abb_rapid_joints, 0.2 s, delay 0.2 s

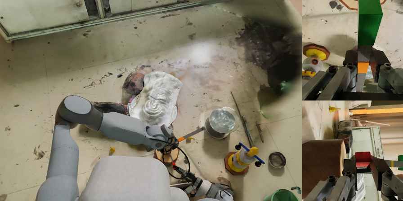R joints -69 56 -9 46 -96 24 76, 277 -171 122, 53 85 0, 0 0 100, 20. L joints -16 -81 88 -95 75 -28 33, 389 -171 225, 23 -39 -89, 87 49 1, 16. Camera -7 -37 1476, 45 1 -89, 5 -100 2
T_ROB_R: MoveAbsJ [-69.3,55.5,-8.7,46.2,-96.2,23.6,76.3], vmax, fine, tool0;
T_ROB_R: g_MoveTo 19.8;
T_ROB_L: MoveAbsJ [-15.6,-80.5,87.5,-94.8,75.0,-27.7,32.8], vmax, fine, tool0;
T_ROB_L: g_MoveTo 16.0;

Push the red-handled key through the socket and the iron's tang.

T_ROB_R: g_MoveTo 0.0;
T_ROB_L: MoveAbsJ [-18.1,-81.3,89.6,-92.4,82.7,-30.9,21.3], vmax, fine, tool0;
T_ROB_L: g_MoveTo 0.0;
